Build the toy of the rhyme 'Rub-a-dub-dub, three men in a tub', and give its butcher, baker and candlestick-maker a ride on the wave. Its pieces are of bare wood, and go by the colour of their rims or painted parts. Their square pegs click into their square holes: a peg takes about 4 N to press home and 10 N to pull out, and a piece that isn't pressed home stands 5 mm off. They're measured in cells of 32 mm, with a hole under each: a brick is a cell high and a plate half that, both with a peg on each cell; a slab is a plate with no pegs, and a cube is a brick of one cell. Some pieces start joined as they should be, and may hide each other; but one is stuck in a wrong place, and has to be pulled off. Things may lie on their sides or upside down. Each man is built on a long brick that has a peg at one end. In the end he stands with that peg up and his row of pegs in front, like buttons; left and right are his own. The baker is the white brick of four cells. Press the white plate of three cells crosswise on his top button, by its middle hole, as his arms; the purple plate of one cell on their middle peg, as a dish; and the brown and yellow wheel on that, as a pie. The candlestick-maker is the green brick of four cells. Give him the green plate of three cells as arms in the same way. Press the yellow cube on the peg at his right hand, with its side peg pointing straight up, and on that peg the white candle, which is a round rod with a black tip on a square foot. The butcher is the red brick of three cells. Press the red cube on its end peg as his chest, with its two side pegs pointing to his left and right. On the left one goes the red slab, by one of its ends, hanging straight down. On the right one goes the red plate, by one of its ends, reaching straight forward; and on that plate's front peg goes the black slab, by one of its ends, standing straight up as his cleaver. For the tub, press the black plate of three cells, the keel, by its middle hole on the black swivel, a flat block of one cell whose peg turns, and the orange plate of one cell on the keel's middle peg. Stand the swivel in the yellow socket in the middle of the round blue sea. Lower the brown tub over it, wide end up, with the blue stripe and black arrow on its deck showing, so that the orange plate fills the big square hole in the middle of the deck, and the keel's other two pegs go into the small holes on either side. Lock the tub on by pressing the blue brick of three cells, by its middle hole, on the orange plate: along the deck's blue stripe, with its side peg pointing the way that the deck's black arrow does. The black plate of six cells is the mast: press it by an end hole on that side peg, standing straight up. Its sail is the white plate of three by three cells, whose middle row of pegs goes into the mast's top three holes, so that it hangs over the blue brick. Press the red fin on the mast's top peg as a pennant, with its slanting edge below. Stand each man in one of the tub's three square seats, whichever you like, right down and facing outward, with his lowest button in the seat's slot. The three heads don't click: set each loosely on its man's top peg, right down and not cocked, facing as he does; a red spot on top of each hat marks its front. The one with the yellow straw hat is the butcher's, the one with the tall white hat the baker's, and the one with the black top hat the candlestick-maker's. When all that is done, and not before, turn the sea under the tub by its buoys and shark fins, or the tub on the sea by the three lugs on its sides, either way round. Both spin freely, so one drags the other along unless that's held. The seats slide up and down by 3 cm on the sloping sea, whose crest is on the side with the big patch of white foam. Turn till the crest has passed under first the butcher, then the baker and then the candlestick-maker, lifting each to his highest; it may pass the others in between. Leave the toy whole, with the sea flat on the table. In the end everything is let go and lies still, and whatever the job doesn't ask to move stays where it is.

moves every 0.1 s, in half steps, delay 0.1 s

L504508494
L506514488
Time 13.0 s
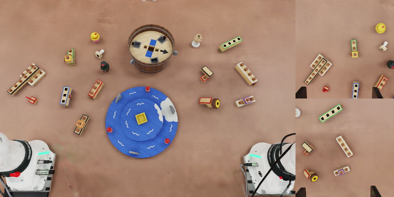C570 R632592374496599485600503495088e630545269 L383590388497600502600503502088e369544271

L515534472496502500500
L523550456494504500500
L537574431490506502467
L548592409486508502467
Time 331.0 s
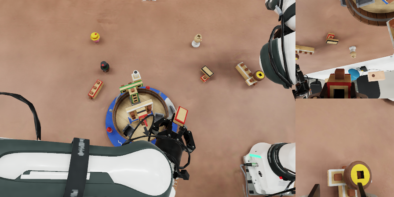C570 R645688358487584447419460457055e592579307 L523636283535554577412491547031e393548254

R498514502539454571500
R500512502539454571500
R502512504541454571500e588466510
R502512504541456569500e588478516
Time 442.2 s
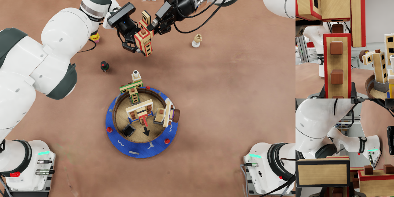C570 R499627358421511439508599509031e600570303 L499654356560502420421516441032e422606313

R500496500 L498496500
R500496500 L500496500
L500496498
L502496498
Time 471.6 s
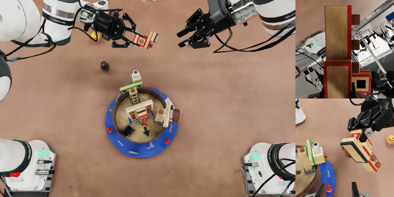C570 R525630351428569496492497600040e628543256 L493640359588517456546449573031e409565293

R456464513549466443500 L512542514459542557490
R452464513549466443500 L510542514463540553490
R448464513547466445500 L510540512469534545490
R444468511545466447500 L510538510475530539490
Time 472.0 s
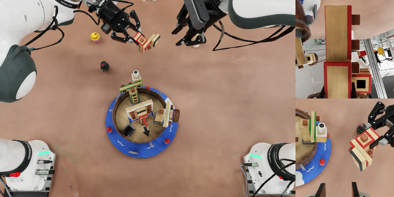C570 R522625350453588506469478592040e626543254 L493641360573527437568478570031e413574300

R442474513537470453500 L508534506481524528490
R442482517533474457500 L508528504486520520490
R444494521525480465500 L508524502490514514490
R448502523519484472500 L508520500494510510490
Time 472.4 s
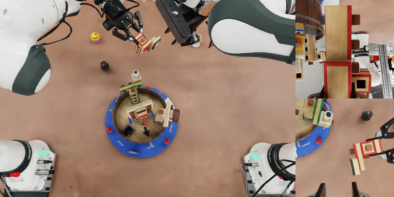C570 R517622348474595519448470580040e622543255 L493643361564529429576493565031e415582306

R453522527512490482500 L508518498494508506490
R459538531508496488500 L508516498496508506490
R463550535504500492500 L508514498496506504490
R465554535 L508514500498506504490
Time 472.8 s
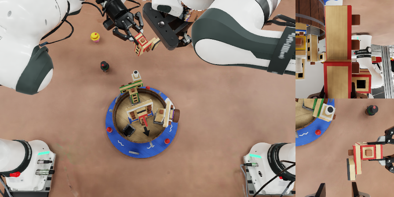C570 R513625349483596524440471574040e618544259 L493644361562530427577495564031e415584308

R463544533 L508510500
R463534529 L506502502
R467518525 L506496502
R470506523 L504492502
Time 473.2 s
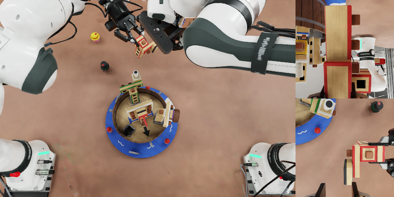C570 R512632352485596523439472574040e614545262 L493647361559530425579498561031e416587309

R472498521 L502492502
R474496519 L500494500
R476498514 L500494500
R482502510 L500496500
